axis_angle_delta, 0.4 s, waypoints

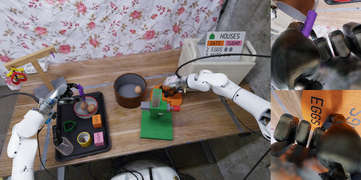R 626 -192 34, 0 0 -100, -85 -53 0, 23, tips 2 -155 238, 2 -189 240, 9 -149 145, 31 -153 139, 49 -153 126. L 584 279 191, 13 -83 -54, 99 16 -2, 17, tips -31 158 223, -31 187 222, -17 158 128, 3 162 122, 21 171 111. Camera 48 100 885, 60 -10 -80, -16 -99 0

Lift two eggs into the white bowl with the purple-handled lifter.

right position: 0.0 0.0 0.0; rotation: -0.12 0.74 0.66 0.1; gripper: 0.0; thumb: 0.0 0.0 0.0; index: 0.0 0.0 0.0
left position: 1.9 0.0 0.1; rotation: 0.68 0.73 -0.06 0.7; gripper: 0.0; thumb: 0.0 0.0 0.0; index: 0.0 0.0 0.0; ring: 0.0 0.0 0.0
